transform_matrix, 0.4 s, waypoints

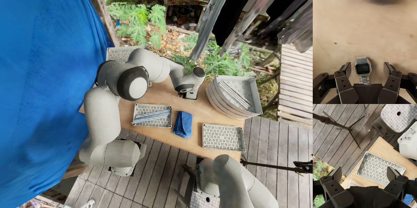R 143 -526 362, 0 -1 -100, -51 86 -1, 85. L 479 -53 27, -1 1 -100, -9 100 1, 62. Camera 60 87 922, 33 7 -94, 21 -98 0
right matrix: -0.862 -0.508 0.003 0.143 -0.508 0.862 -0.006 -0.526 0.000 -0.006 -1.000 0.362; gripper: 0.085
left matrix: -0.996 -0.087 -0.007 0.479 -0.087 0.996 0.013 -0.053 0.005 0.014 -1.000 0.027; gripper: 0.062

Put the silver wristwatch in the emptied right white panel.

right matrix: -0.858 -0.514 0.006 0.143 -0.514 0.858 -0.003 -0.526 -0.004 -0.006 -1.000 0.361
left matrix: -0.993 -0.117 -0.001 0.484 -0.117 0.993 -0.001 -0.060 0.002 -0.001 -1.000 0.021
